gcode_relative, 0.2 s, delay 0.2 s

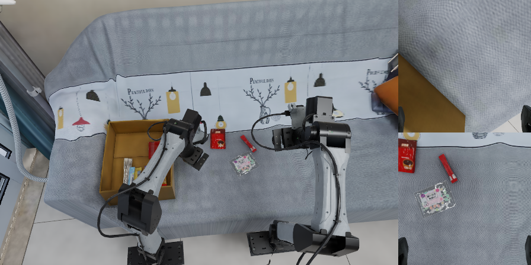R 273 -271 303, 48 1 -88, 2 -100 -1, 98. L 305 65 164, 8 -8 -99, -65 -76 1, 98. Camera -89 48 985, 53 -3 -85, -10 -99 -3

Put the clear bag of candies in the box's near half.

T2 G91 G1 X1.9 Y-27.1 Z-7.8 A0.0 B0.0 C-4.3 S98.2
